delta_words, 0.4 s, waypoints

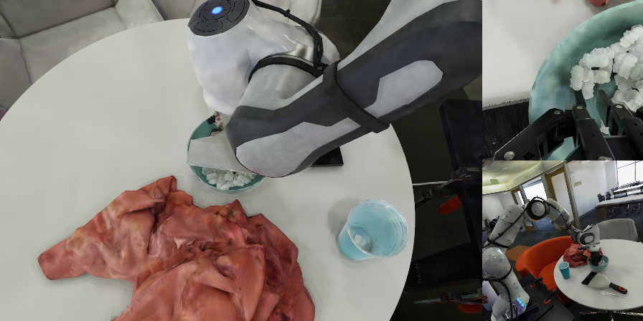R 16 578 289, 12 99 -3, -97 12 21, 19. Camera 606, 0 89 45, 100 0 0

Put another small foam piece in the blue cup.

R right 2 down 9 tipleft 1 open 1
